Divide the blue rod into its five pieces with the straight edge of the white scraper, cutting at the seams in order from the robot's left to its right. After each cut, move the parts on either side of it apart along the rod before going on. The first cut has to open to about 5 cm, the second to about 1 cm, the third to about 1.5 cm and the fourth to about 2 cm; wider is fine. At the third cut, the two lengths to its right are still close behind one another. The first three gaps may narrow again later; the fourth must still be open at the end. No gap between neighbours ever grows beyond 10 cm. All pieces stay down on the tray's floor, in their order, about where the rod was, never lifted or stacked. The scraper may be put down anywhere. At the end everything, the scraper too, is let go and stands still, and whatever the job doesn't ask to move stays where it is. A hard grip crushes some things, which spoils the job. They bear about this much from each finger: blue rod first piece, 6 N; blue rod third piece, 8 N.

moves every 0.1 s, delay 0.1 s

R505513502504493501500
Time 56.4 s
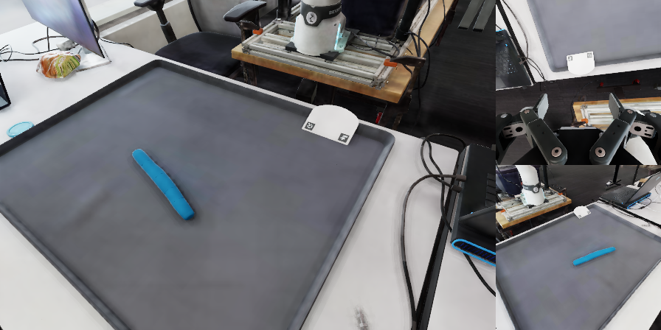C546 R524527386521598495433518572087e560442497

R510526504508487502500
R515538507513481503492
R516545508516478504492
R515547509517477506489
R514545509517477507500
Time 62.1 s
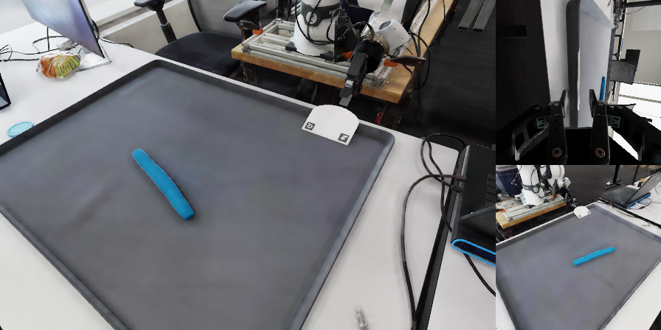C546 R553605401447537424479407469035e567464428

R495510489
R495507489
R494505489
R495504491
R494503492
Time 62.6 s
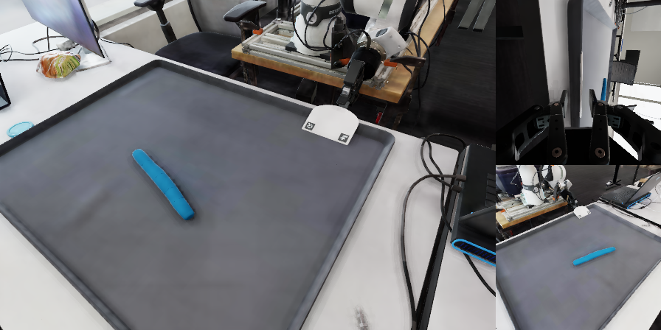C546 R551607398447537423479407470035e566466425

R494503492
R493502491
R494502491
R495502493
R496502494
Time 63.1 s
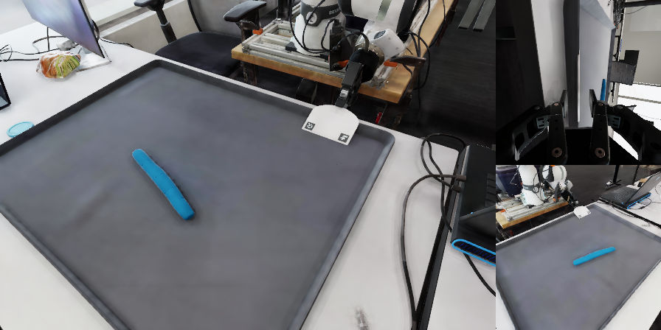C546 R549608396448536423479407471035e565467425

R497502496503501500500e497495504
R498502497503501500500e498495504
R499502497503501500500
R501501497
R501499497
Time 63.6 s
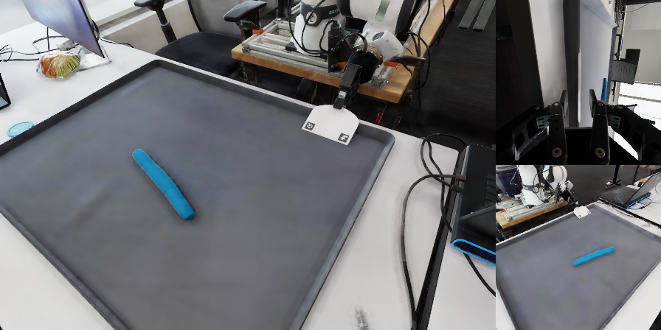C546 R548608395447537424478407470035e564466425

R500498497
R499497498
R499498499
hold
hold
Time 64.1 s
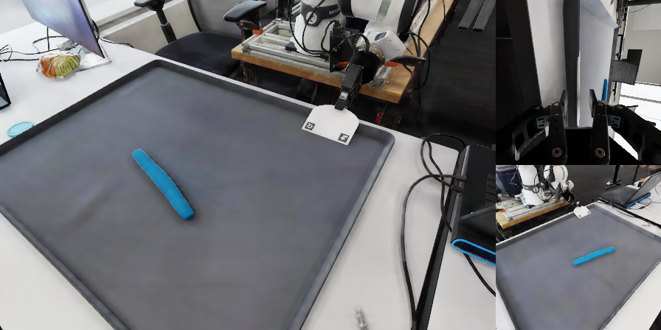C546 R549608394447538424478408469035e564465426

R499500502
R499500502
R499500502
R499500502
R499500502
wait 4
R500500500500501500465
R500500500500501500465
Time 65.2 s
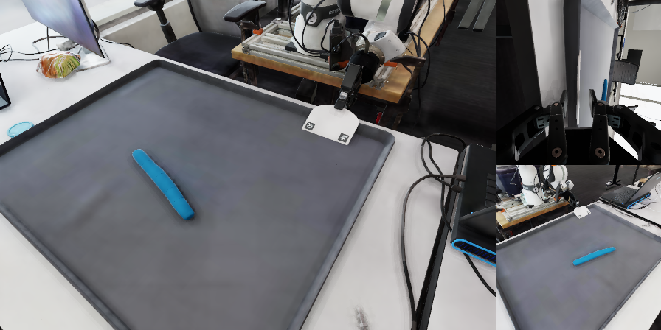C546 R549608394447538424479408468033e564465426

R500500500500501500468
R500500500500501500478
R500500500500500500488
hold
hold
